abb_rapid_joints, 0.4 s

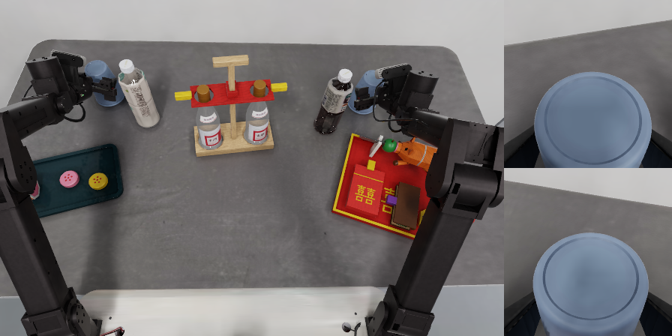R joints -13 129 86 14 -25 -14, 604 -366 70, 84 23 -50, 27 -96 1, 68. L joints 13 133 93 8 23 15, 619 371 73, 83 -21 -51, -25 -97 0, 69. Camera -2 -12 747, 46 -3 -89, -1 -100 3
T_ROB_R: MoveAbsJ [-12.9,129.0,85.8,13.7,-24.6,-14.2], vmax, fine, tool0;
T_ROB_R: g_MoveTo 68.4;
T_ROB_L: MoveAbsJ [12.8,132.5,93.4,7.7,23.0,14.7], vmax, fine, tool0;
T_ROB_L: g_MoveTo 69.0;

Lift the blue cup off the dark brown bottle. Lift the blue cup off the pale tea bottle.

T_ROB_R: MoveAbsJ [-12.9,129.1,85.3,14.3,-24.7,-14.5], vmax, fine, tool0;
T_ROB_R: g_MoveTo 33.9;
T_ROB_L: MoveAbsJ [12.5,133.3,93.3,8.3,22.0,14.8], vmax, fine, tool0;
T_ROB_L: g_MoveTo 34.9;
